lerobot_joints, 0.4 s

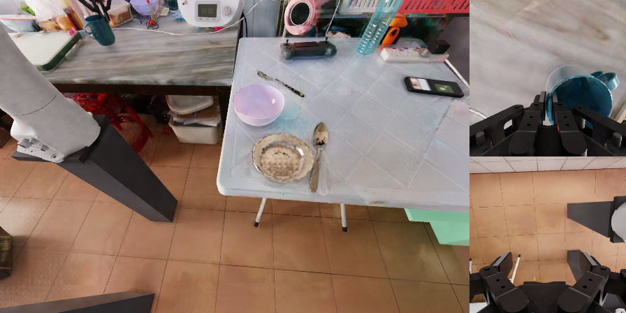R joints -1 -39 0 -154 1 112 46, 321 -252 299, -5 1 -100, -100 4 5, 85. L joints 69 24 32 -119 -15 136 126, -108 811 111, -3 -6 -100, -87 -48 6, 7. Camera 521 -70 441, -7 54 -84, 100 7 -3
{"right_j1.pos": -1.0, "right_j2.pos": -39.4, "right_j3.pos": 0.4, "right_j4.pos": -154.3, "right_j5.pos": 1.0, "right_j6.pos": 112.0, "right_j7.pos": 46.0, "right_grip.pos": 100, "left_j1.pos": 69.1, "left_j2.pos": 24.4, "left_j3.pos": 32.1, "left_j4.pos": -119.4, "left_j5.pos": -15.0, "left_j6.pos": 136.5, "left_j7.pos": 126.0, "left_grip.pos": 8}

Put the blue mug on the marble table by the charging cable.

{"right_j1.pos": -1.0, "right_j2.pos": -39.4, "right_j3.pos": 0.4, "right_j4.pos": -154.3, "right_j5.pos": 1.0, "right_j6.pos": 112.0, "right_j7.pos": 46.0, "right_grip.pos": 100, "left_j1.pos": 70.6, "left_j2.pos": 28.2, "left_j3.pos": 30.6, "left_j4.pos": -115.7, "left_j5.pos": -16.8, "left_j6.pos": 138.1, "left_j7.pos": 127.1, "left_grip.pos": 0}
